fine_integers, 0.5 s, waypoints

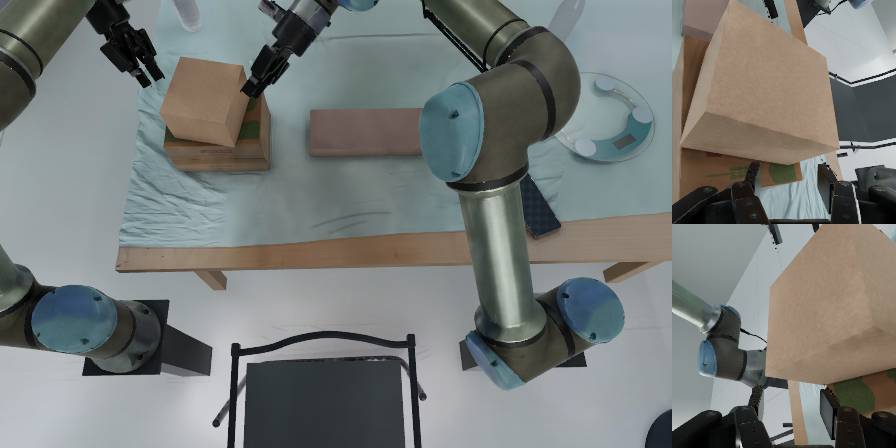R 464 159 236, -60 65 -47, 54 -10 -83, 49. L 508 380 231, -55 -44 -71, -82 15 55, 50. Camera -157 -16 993, 39 1 -92, -1 -100 -1
46434,15868,23648,-17671,-10697,2549,4917,50821,38042,23107,16629,-16821,-1065,4976

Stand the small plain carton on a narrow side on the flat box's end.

46498,16435,20586,-17727,-10615,2492,4985,50832,37398,20314,16550,-16909,-1112,5041
